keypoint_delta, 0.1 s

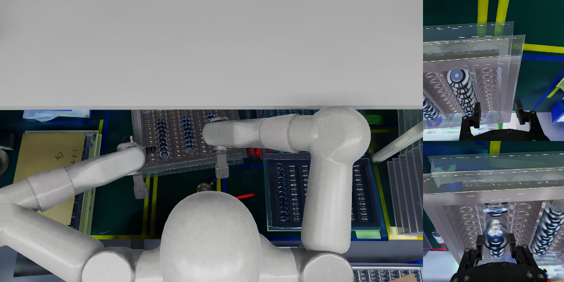R 6 1110 409, -5 95 30, -99 0 -16, 38. L -254 1096 357, -6 91 40, -99 0 -14, 52. Camera 1222, -1 94 33, 100 1 0

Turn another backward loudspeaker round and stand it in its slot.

R499500506485502489513502494 L500500500496500499505500500
